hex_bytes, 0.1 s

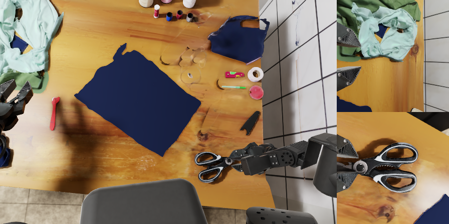R 317 841 11, -33 94 -8, -24 0 97, 25. L -358 737 221, 7 59 81, 100 -1 -8, 37. Camera 880, 10 97 20, 99 -10 0

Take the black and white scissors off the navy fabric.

7E87EC81B800800800FFF800800800800800800A5A
